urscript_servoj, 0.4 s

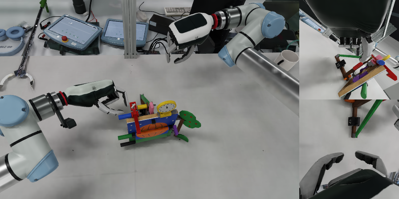R joints 69 -32 37 -102 220 -81, 721 -157 225, -22 38 -90, -15 90 42, 27, tips 25 109 203, 29 148 205, 11 102 144, -14 105 142, -31 108 141. L joints -38 -122 -98 12 90 59, 539 34 169, -38 -78 -50, 89 -45 1, 24, tips -29 101 209, -31 139 211, -15 98 148, 10 103 143, 26 109 141. Camera 189 -13 804, 52 -6 -85, -5 -100 4
servoj([1.2009, -0.5622, 0.6503, -1.7715, 3.8365, -1.4094]) # right
rq_move(183) # right
set_thumb([0.025, 0.109, 0.203]) # right
set_index([0.029, 0.148, 0.205]) # right
set_middle([0.011, 0.102, 0.144]) # right
set_ring([-0.014, 0.105, 0.142]) # right
set_little([-0.031, 0.108, 0.141]) # right
servoj([-0.6624, -2.1285, -1.7163, 0.2067, 1.5710, 1.0355]) # left
rq_move(191) # left
set_thumb([-0.029, 0.101, 0.209]) # left
set_index([-0.031, 0.139, 0.211]) # left
set_middle([-0.015, 0.098, 0.148]) # left
set_ring([0.010, 0.103, 0.143]) # left
set_little([0.026, 0.109, 0.141]) # left

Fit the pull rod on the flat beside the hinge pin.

rq_move(172) # right
set_index([0.029, 0.147, 0.205]) # right
servoj([-0.6533, -2.1277, -1.7091, 0.1946, 1.5620, 1.0376]) # left
rq_move(172) # left
set_thumb([-0.029, 0.102, 0.209]) # left
set_index([-0.031, 0.138, 0.211]) # left
set_little([0.026, 0.109, 0.140]) # left
